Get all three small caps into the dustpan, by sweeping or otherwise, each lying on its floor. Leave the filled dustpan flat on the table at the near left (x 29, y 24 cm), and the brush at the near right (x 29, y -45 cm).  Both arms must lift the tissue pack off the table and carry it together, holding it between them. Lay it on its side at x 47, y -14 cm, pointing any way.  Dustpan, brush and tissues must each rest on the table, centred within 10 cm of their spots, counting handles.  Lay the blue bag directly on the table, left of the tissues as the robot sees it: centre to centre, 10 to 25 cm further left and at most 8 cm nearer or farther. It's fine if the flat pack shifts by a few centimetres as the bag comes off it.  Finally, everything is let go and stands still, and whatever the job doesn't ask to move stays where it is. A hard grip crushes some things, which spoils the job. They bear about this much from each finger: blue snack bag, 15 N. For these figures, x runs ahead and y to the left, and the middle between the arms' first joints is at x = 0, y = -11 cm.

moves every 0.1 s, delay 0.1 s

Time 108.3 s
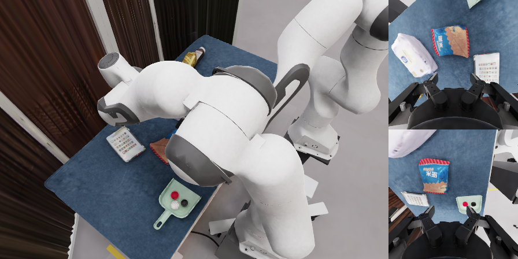C557 R490696355464592486568515428085e602574385 L452697394517598513419521445085e510583304

done
